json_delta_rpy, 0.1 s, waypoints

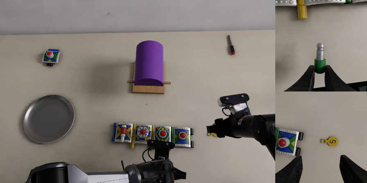R 224 -255 158, 29 12 -95, 13 -99 -8, 53. L 99 -47 61, 14 -2 -99, -15 -99 0, 14. Camera 10 -1 872, 43 3 -90, 1 -100 -3

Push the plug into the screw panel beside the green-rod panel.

{"right": {"position": {"x": 5.6, "y": -3.7, "z": -12.8}, "rotation": {"roll": 1.5, "pitch": 4.2, "yaw": -11.0}, "grip": 0.52}, "left": {"position": {"x": -0.7, "y": -0.1, "z": 0.3}, "rotation": {"roll": 0.1, "pitch": 0.0, "yaw": -0.2}, "grip": 0.00}}
